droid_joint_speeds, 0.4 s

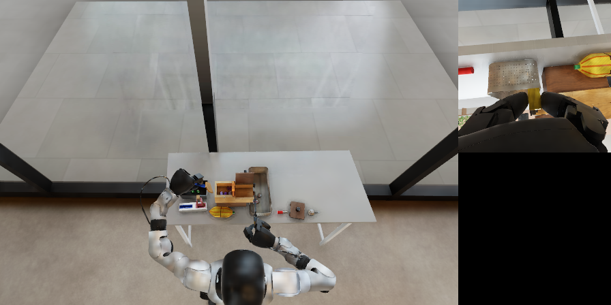R joints -8 -59 55 -24 -104 17 -33, 241 -63 91, 80 13 -59, -8 99 11, 13, tips -18 89 121, -16 110 114, -53 60 56. L joints -34 60 -9 22 17 -42 -6, 358 187 233, 43 -42 -80, 46 -66 59, 12, tips 1 73 125, 0 92 128, 42 40 58. Camera -97 22 1204, 53 4 -85, 5 -100 -1

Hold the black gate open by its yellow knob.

[-0.21, 0.11, -0.02, 0.22, 0.13, -0.10, -0.09, 1.00, 0.000, 0.000, 0.000, 0.000, 0.000, 0.000, 0.000, 0.000, 0.000, -0.01, 0.00, 0.00, 0.01, 0.00, 0.00, 0.00, 1.00, 0.000, 0.000, 0.000, 0.000, 0.000, 0.000, 0.000, 0.000, 0.000]
